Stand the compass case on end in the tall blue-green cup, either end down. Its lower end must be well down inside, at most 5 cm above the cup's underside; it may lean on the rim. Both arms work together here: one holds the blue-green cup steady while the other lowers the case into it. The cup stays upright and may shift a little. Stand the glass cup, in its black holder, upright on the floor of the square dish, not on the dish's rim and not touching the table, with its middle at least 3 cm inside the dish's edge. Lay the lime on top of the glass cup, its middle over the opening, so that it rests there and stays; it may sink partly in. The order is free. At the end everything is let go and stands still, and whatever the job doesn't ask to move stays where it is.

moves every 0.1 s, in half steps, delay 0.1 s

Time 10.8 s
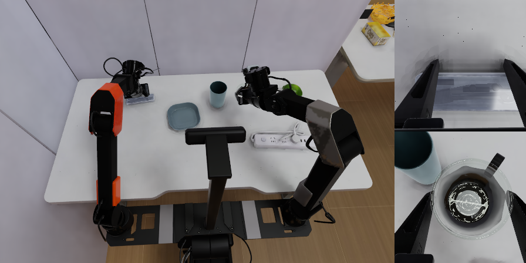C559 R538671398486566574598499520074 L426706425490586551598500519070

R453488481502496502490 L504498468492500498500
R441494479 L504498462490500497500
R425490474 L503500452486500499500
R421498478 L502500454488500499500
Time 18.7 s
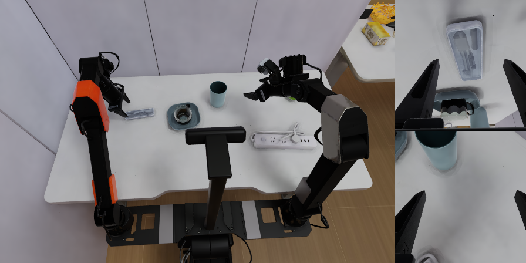C559 R546668401447563557573499569093 L420697397529596505496496600070

R557518515498496500500 L496496498496486494500
R575524520 L494496496496484494500
R553518517496500500500 L494498496496488496500
R549518515 L494496498498492498500
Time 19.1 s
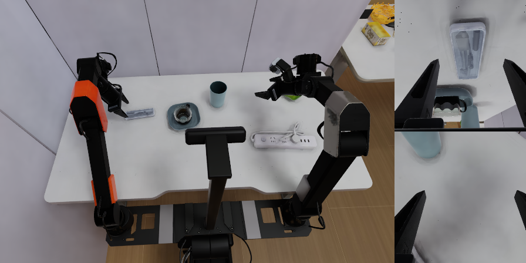C559 R557671404446564555571499571093 L419697397532595505487499599070

R559518517500498500500 L496496500500494498500
R573524520498498500500 L496496498498492496500
R551520515 L496496498500494498500
R549518515 L496496498
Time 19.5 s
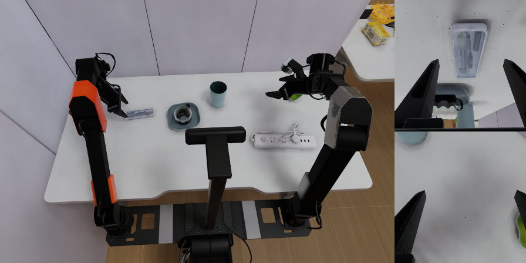C559 R568674407445564554569498573093 L419697396533594506482500598070

R557520515498498502500 L498496500
R573522520498498502500 L498496502
R553522515
R549520515498500500500
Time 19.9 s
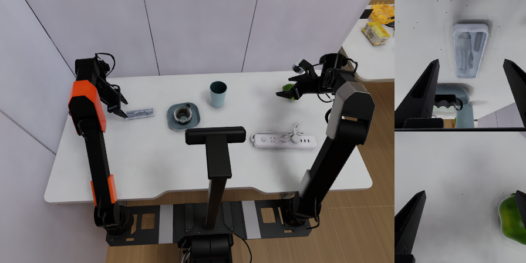C559 R579677410444564552567499574093 L419697396533594506482500598070

R557518515
R569518520500498502500
R551520515
R541518514
